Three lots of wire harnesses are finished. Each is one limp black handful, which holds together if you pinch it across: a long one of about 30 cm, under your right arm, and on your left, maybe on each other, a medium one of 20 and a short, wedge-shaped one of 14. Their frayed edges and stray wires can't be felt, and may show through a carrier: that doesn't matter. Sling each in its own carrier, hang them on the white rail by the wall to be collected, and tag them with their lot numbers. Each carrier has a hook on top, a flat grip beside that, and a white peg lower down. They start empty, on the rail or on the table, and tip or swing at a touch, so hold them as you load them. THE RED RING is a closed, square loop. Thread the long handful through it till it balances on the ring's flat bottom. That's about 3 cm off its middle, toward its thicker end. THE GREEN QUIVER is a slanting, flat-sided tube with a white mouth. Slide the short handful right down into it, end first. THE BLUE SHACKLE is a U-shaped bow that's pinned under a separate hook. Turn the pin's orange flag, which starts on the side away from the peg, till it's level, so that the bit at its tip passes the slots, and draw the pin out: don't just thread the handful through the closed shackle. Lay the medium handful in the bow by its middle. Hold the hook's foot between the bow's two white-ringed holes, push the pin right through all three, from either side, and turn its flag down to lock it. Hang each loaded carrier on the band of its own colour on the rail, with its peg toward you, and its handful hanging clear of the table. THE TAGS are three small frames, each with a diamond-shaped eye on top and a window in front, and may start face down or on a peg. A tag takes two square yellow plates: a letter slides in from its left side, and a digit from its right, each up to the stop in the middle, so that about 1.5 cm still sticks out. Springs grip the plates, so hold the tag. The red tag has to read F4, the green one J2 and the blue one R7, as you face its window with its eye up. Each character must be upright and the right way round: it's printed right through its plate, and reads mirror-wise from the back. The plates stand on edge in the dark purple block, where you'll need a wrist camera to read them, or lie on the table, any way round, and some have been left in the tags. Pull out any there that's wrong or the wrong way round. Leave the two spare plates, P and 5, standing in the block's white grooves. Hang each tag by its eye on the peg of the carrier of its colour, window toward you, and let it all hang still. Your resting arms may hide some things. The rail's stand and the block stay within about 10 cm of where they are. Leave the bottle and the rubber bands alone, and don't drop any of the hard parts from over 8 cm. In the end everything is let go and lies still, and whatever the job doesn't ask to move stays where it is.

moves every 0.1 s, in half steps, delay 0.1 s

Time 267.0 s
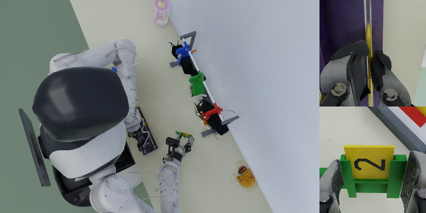C575 R541805289546512588583458462060e508736188 L468819290508597479409499458002e455736380

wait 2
L500490500
L500478500
L500472500
L500470500
L502482501
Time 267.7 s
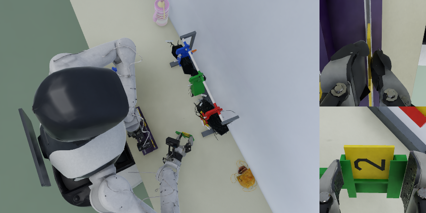C575 R541805289546512588583458462060e508736188 L468816290508597479409498458002e456735381

L503492499
hold
hold
R496500498494498504490 L519478512497498497499
R495500496486498507490 L538458524492498492499
R495494496486498507490 L545452527491498490499
